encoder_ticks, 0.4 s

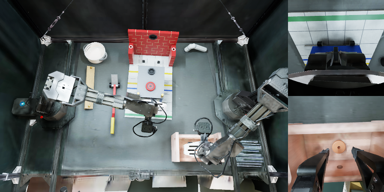R joints 46 4 27 -10 69 142, -196 -236 68, 25 -2 -97, -2 -100 2, 45. L joints -9 30 -13 22 75 79, 13 -22 78, 37 -3 -93, 8 100 1, 9. Camera -256 16 965, 33 -1 -95, -1 -100 1
2569,2095,2354,1937,2837,3667,45,1951,2392,1906,2299,2903,2951,9

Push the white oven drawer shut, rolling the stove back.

2513,1999,2268,1935,2997,3569,46,2016,2375,1920,2308,2876,3007,6
